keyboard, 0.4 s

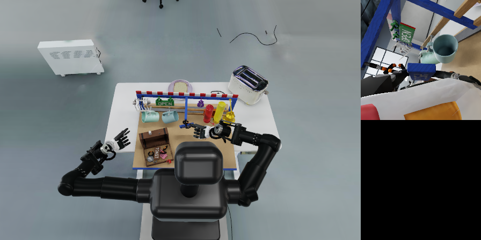R 70 1090 605, -81 3 59, 23 94 27, 37, tips -45 115 189, -51 179 199, -51 123 149, -71 125 142, -93 128 136. L -318 1092 567, 50 -16 85, -6 97 22, 49, tips -1 128 173, 3 199 184, 17 140 131, 32 150 122, 53 158 115. Camera 1299, 0 86 51, 100 0 0

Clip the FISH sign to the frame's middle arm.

R> a6 f7 s7 k6 e6 j7 x37 L> z4
